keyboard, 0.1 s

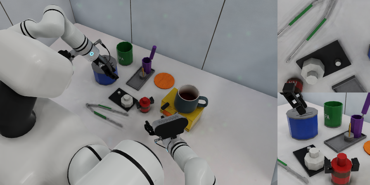R 60 744 409, -28 56 78, 94 1 33, 57. L -100 687 596, 44 88 15, -36 2 93, 36. Camera 835, 0 81 59, 100 0 0

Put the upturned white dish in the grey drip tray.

L> d4 f5 s6 i1 e2 l1
